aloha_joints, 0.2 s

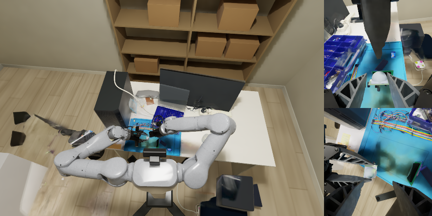R joints 42 -59 -48 -127 174 15 -18, 290 38 188, 5 51 -86, 27 -83 -48, 44. L joints 17 -6 6 -127 -42 6 -35, 292 82 158, 14 -78 -60, -98 -3 -18, 31. Camera -170 -42 1329, 52 1 -85, 1 -100 -1
[0.305, -0.102, 0.107, -2.221, -0.739, 0.107, -0.619, 0.38, 0.726, -1.035, -0.829, -2.217, 3.036, 0.270, -0.309, 0.53]

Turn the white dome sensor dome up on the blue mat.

[0.341, -0.079, 0.136, -2.218, -0.753, 0.042, -0.564, 0.00, 0.692, -1.018, -0.797, -2.219, 3.054, 0.246, -0.332, 0.54]
